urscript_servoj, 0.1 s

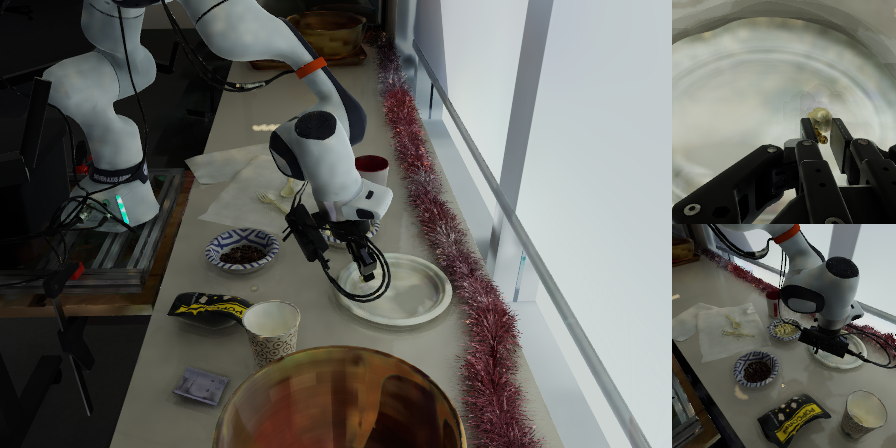R joints -36 29 2 -115 28 150 -76, 549 -335 35, 27 13 -96, -32 95 4, 17. Camera 463 -1282 738, 2 85 -53, 100 -3 0
servoj([-0.6271, 0.5059, 0.0320, -2.0064, 0.4922, 2.6167, -1.3291])
rq_move(206)

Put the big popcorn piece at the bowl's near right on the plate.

servoj([-0.6500, 0.5337, 0.0546, -1.9866, 0.5063, 2.6344, -1.3535])
rq_move(205)
